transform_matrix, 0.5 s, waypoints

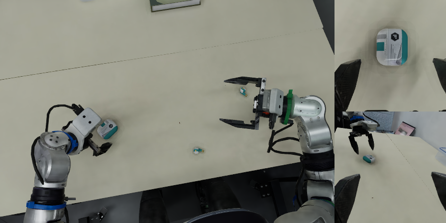R 286 -119 180, 35 93 -12, 92 -32 21, 81. L 306 210 49, 26 -43 -86, -83 -55 2, 81. Camera 132 39 763, 26 -3 -96, -21 -98 -2
right matrix: -0.153 0.923 0.353 0.286 0.183 -0.325 0.928 -0.119 0.971 0.206 -0.119 0.180; gripper: 0.081
left matrix: 0.487 -0.834 0.259 0.306 -0.715 -0.551 -0.430 0.210 0.501 0.024 -0.865 0.049; gripper: 0.081

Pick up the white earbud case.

right matrix: -0.239 0.922 0.306 0.280 0.124 -0.283 0.951 -0.110 0.963 0.265 -0.046 0.199
left matrix: 0.485 -0.834 0.264 0.308 -0.717 -0.552 -0.427 0.209 0.501 0.018 -0.865 0.051
